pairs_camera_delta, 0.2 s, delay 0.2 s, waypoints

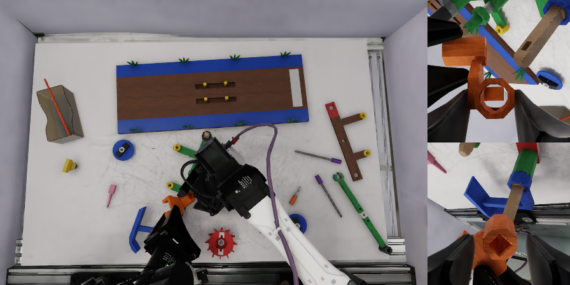R -57 136 669, -45 21 87, 75 62 24, 47. L -99 178 650, 28 -45 85, -65 56 52, 35. Camera 841, 1 -13 -99

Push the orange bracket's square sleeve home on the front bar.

R: position x=+0 y=+0 z=-1 rotation rx=+0.1 ry=-0.2 rz=+0.1 grip=-3 | L: position x=+1 y=+0 z=-1 rotation rx=+0.2 ry=-0.1 rz=+0.3 grip=-35
